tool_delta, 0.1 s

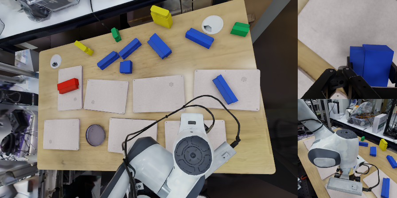R -4 638 -88, -1 100 -4, -74 -3 -68, 55. Camera 700, -28 95 11, 96 28 0

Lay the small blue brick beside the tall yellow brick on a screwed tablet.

R524508506504498503460
